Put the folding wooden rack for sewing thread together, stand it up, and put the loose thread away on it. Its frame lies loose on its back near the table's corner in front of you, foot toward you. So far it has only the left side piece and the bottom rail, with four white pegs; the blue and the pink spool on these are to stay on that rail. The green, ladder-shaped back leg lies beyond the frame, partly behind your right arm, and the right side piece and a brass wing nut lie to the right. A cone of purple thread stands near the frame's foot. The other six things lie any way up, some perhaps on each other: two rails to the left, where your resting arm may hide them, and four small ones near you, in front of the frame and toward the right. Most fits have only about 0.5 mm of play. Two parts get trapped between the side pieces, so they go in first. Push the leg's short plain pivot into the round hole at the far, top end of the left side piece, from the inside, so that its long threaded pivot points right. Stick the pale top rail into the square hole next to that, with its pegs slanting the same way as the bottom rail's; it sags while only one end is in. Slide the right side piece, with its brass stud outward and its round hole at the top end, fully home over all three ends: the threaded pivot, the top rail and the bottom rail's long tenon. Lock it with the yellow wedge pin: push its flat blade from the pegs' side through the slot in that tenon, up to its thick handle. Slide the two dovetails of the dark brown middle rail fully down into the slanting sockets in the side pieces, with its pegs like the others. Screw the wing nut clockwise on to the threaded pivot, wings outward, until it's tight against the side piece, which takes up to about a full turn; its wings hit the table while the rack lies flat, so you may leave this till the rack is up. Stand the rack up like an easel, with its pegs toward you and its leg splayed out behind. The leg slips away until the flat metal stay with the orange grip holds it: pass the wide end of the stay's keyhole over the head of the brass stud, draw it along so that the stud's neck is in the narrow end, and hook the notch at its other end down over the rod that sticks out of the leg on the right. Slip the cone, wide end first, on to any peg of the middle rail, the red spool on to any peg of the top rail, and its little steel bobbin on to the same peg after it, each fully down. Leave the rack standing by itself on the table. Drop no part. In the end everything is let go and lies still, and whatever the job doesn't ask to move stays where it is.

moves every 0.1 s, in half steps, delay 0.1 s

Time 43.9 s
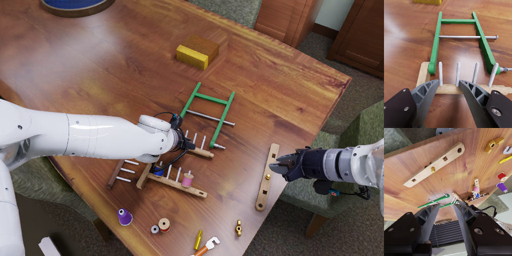C554 R556664341447573543425482437027e557552275 L490695380521582554593500464036e416590311

R530486507511464488500
R530488507511464488500
R529488505510464491500
R527488506508462491500
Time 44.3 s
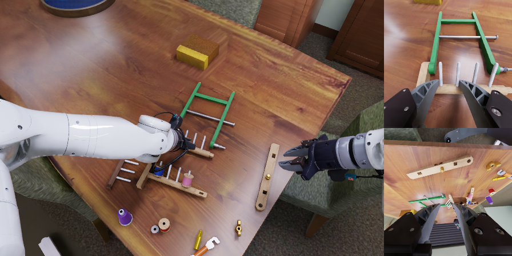C554 R561661342443575533443493418027e560555276 L490695380521582554593500464036e416590311

R530488507510462491500
R517492507506478494500
R508500504
hold
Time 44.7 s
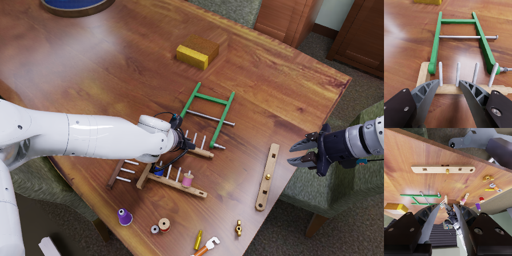C554 R565659343440577524464500407027e565560277 L490695380521582554593500464036e416590311

hold
hold
R502540499e513524506
R501622502e535578518
R496684499e553622521
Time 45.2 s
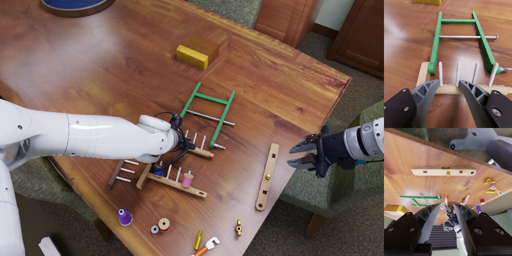C554 R566665344441577524464501407027e567564278 L490695380521582554593500464036e416590311

R493660492e544612513
R492576494e522558503
R496516501
R497498505
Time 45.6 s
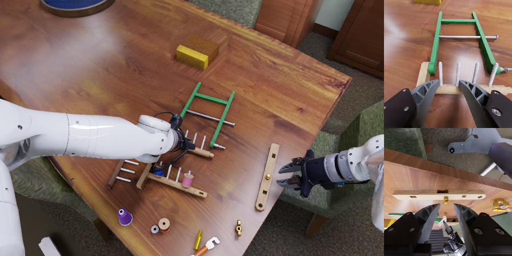C554 R566689342440577523464500407027e573580280 L490695380521582554593500464036e416590311

R499498504
R499498504
hold
hold
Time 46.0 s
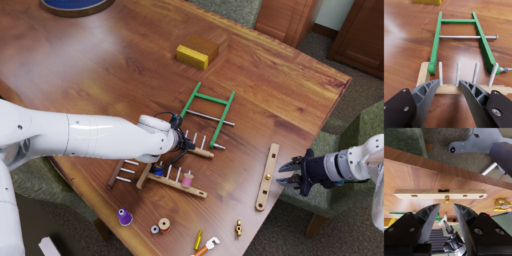C554 R566689343440577523464500407027e573580280 L490695380521582554593500464036e416590311

hold
R487516504e497512503
R463546514501502502500e487534511
R454554515e481542513
R470532505e488524508
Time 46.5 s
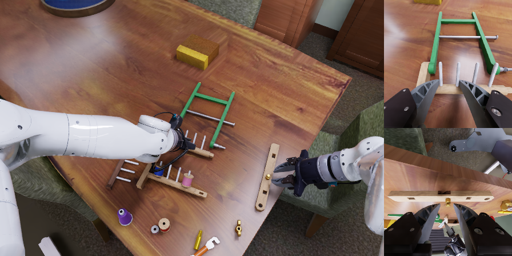C554 R562694345440576524463500407027e572583281 L490695380521582554593500464036e416590311

R492506502
R499498504
hold
hold
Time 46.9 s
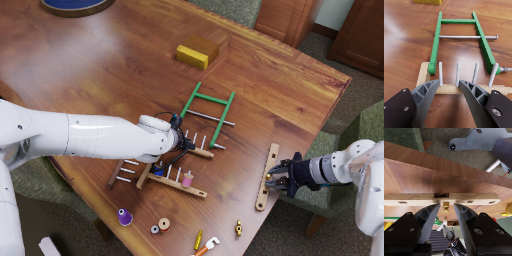C554 R559697345440576524463500407027e571586282 L490695380521582554593500464036e416590311

hold
hold
R498500501500500500472
R498500501500500500472
R500500500500500500486
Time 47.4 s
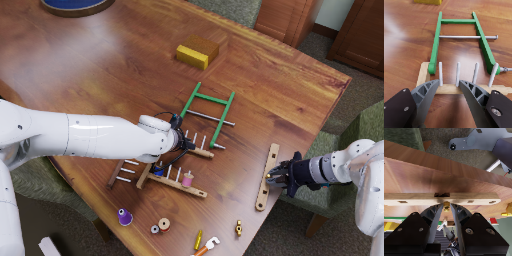C554 R559697345440576524463500407013e571586282 L490695380521582554593500464036e416590311

R500500500500500500488
R500500500500500500488
R500500500500500500488
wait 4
R500470500
R500440500
R503422503
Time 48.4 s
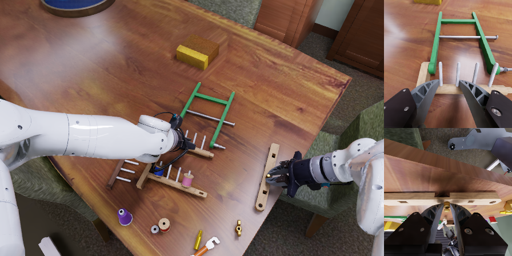C554 R559693345440576524463499407012e571583282 L490695380521582554593500464036e416590311

R504422501
R498448501495514504490
R490474503488530508490
R484488501485534511490
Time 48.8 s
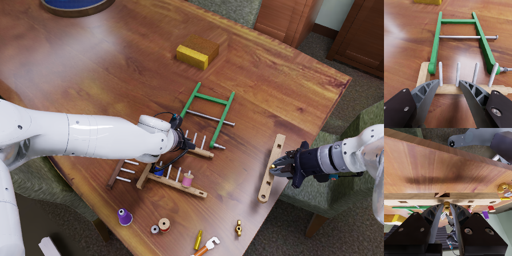C554 R559681346440576525459498409012e570572280 L490695380521582554593500464036e416590311

R484486501485534513490
R484484501485534513490
R485484501485534513490
R486484502486534515490
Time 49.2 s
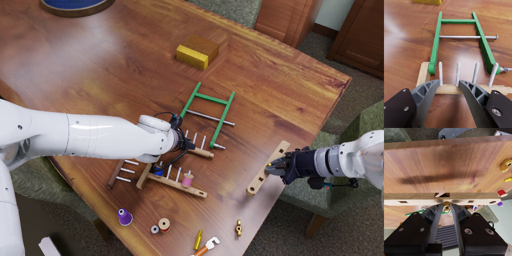C554 R556679346441574533436482425012e569567278 L490695380521582554593500464036e416590311

R485486501486534515490
R485486501487532517490
R484484501485532518490
R486486502485532518490
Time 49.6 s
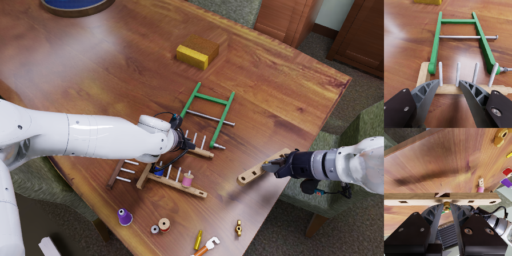C554 R553676346442571539423467446012e570562276 L490695380521582554593500464036e416590311

R484486501485530519490
R485486501483530520490
R485486501483530520490
R484484503483530520490
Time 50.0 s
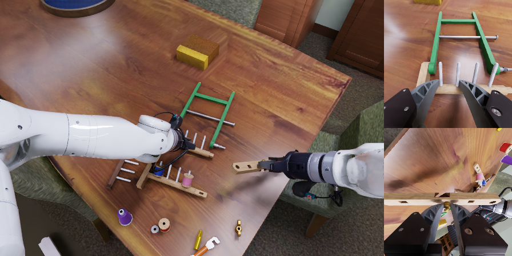C554 R550674347442568544419451469013e572560274 L490695380521582554593500464036e416590311

R484486501483528520490
R484484503484526522490
R484486501482528523490
R486486502480528523490
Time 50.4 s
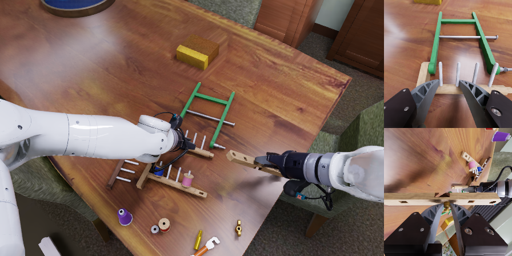C554 R547672347441565548423436493013e574558272 L490695380521582554593500464036e416590311

R484484501480526523490
R486484502482524523490
R484486501480524523490
R485486501478524522490
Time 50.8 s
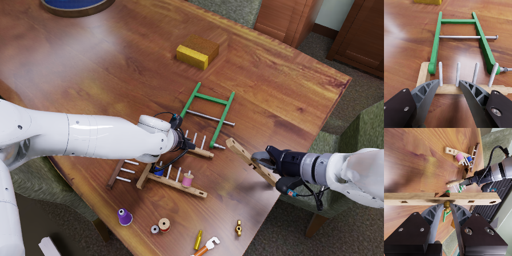C554 R544669347440563550436425517013e576556270 L490695380521582554593500464036e416590311

R484484501478522522490
R484484503478522524490
R484486503478522524490
R485486501476520523490
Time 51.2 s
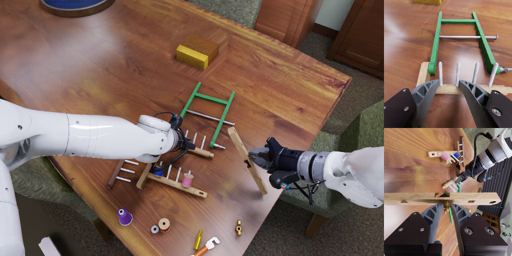C554 R541667348439561550452421538013e577556269 L490695380521582554593500464036e416590311

R485486501475520521490
R487484504475520521490
R484486503475518521490
R484486503475518521490
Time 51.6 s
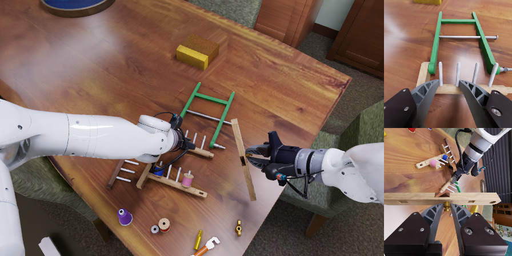C554 R539665348436560548472424559013e577555268 L490695380521582554593500464036e416590311

R484486503473518519490
R484486501472518517490
R486484502472516517490e514498491
R486486502470516518490e525504488
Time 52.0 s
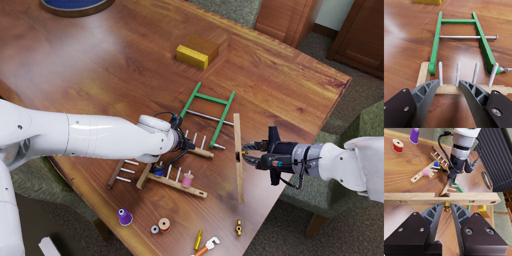C554 R535662348434561544495437578013e575554269 L490695380521582554593500464036e416590311

R485482507473518519490
R484486503472518517490
R486488502470516516490
R486486502469516514490e522508491
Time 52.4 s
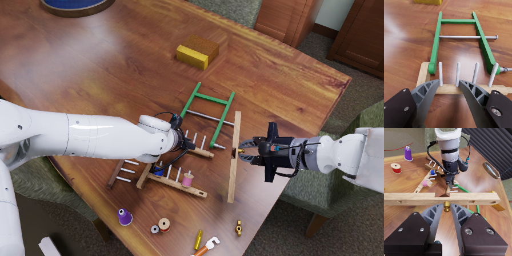C554 R532660348431561539513457589013e578554267 L490695380521582554593500464036e416590311

R487486504469516514490e522510491
R482482504469518514490
R485484505468518512490
R484484503468516512490
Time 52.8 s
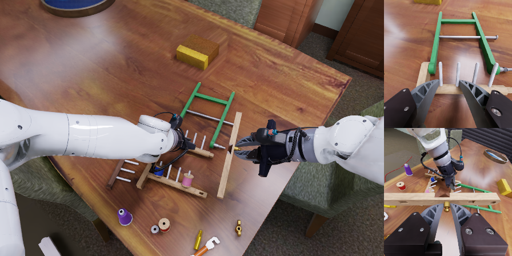C554 R529657348430563533528482594013e581556266 L490695380521582554593500464036e416590311

R487486504468516512490
R492492502481510506490
R497496503
hold
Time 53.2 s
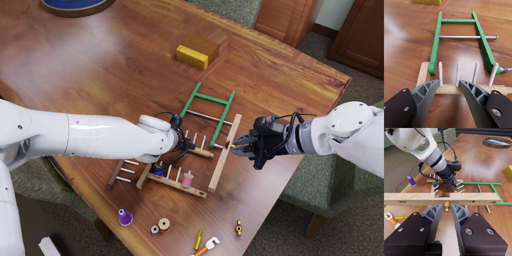C554 R527655348429564528537500593013e581557267 L490695380521582554593500464036e416590311

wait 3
R499510503e504510505
R496540506500498500490e509536516
R494582506500496500490e517570528
R494614506499496503490e521600531
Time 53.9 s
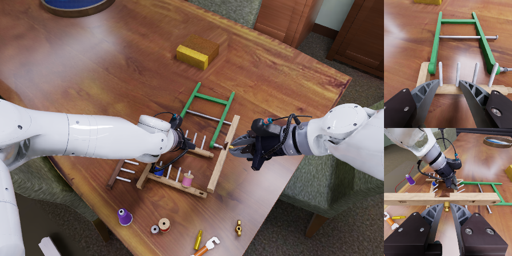C554 R526658349429564528536499593013e581559268 L490695380521582554593500464036e416590311

R495632504e520618529
R500640500e519622519
R504632492499504503490e515612508
R507608489498506501490e512590498
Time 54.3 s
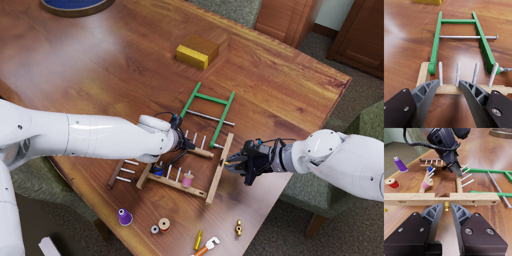C554 R526686350428564527534499594013e585582273 L490695380521582554593500464036e416590311

R507570489e507558496
R504528494e503524497
R502506499
R503502501
